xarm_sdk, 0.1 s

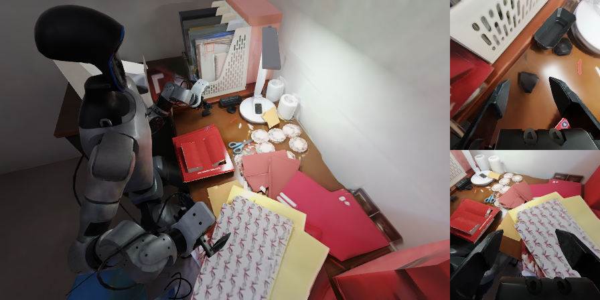R 171 -281 178, 77 34 -55, 36 -93 -8, 82. L 270 263 58, 50 42 -75, 64 -77 -1, 60. Camera 150 -427 647, 18 57 -80, 95 -30 0
right.set_servo_cartesian([171.0, -281.4, 177.7, -172.2, -56.4, 14.5])
right.set_gripper_position(850)
left.set_servo_cartesian([269.6, 263.4, 58.4, -179.5, -41.2, 39.4])
left.set_gripper_position(620)

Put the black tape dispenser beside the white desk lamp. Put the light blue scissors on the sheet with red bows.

right.set_servo_cartesian([195.8, -271.8, 170.2, -163.1, -60.2, 6.4])
left.set_gripper_position(623)
